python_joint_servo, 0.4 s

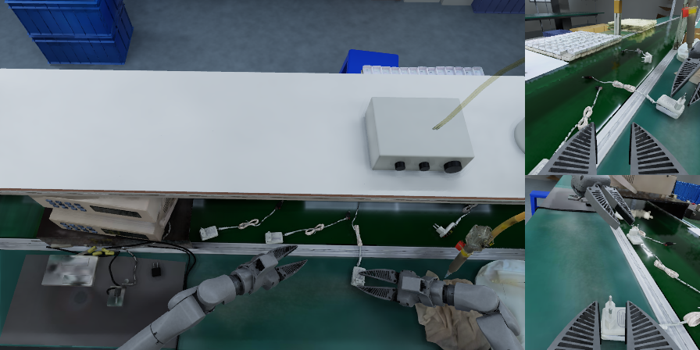R joints -105 -72 28 -97 38 23 62, 328 -262 55, 24 81 -54, 97 -20 13, 34. L joints 63 51 18 -147 -38 43 -8, 391 -53 99, 48 -75 -47, -84 -54 1, 44. Camera 67 43 1278, 46 2 -89, 3 -100 0
right.servo_j([-1.839, -1.249, 0.486, -1.689, 0.658, 0.403, 1.078])
right.gripper.move(0.034)
left.servo_j([1.092, 0.884, 0.322, -2.559, -0.671, 0.755, -0.139])
left.gripper.move(0.044)

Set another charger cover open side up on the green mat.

right.servo_j([-1.855, -1.238, 0.516, -1.688, 0.664, 0.394, 1.102])
left.servo_j([1.104, 0.887, 0.312, -2.562, -0.674, 0.752, -0.133])
left.gripper.move(0.046)
